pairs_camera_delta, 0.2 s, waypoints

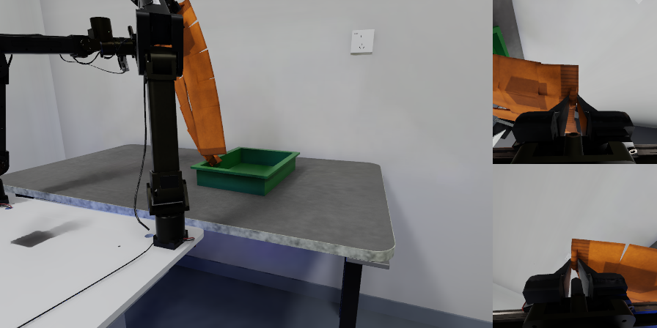R -223 -501 943, 26 -33 91, 54 83 14, 12. L -326 -428 1072, 87 -17 46, -30 -92 24, 13. Camera 331, 0 -97 -26

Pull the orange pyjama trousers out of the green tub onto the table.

R: position x=-2 y=+3 z=-7 rotation rx=+4.5 ry=-4.1 rz=+7.3 grip=-12 | L: position x=-24 y=-18 z=-20 rotation rx=+9.0 ry=-10.1 rz=+2.9 grip=-13
